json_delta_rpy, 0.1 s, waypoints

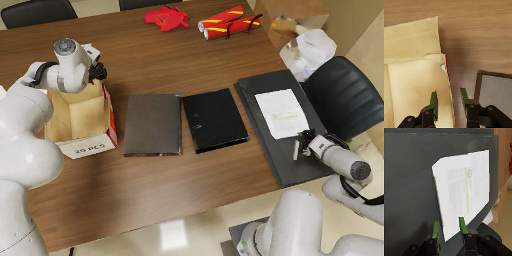R 371 -667 101, 71 -5 -70, 70 -5 71, 34. L 845 231 227, 37 3 -93, 7 -100 0, 41. Camera 53 -45 1070, 45 -11 -88, -24 -97 0

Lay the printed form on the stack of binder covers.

{"right": {"position": {"x": -5.7, "y": 1.2, "z": 31.5}, "rotation": {"roll": -0.2, "pitch": 0.4, "yaw": -0.2}, "grip": 0.47}, "left": {"position": {"x": 0.7, "y": 0.0, "z": -0.1}, "rotation": {"roll": 0.4, "pitch": -0.1, "yaw": 0.0}}}
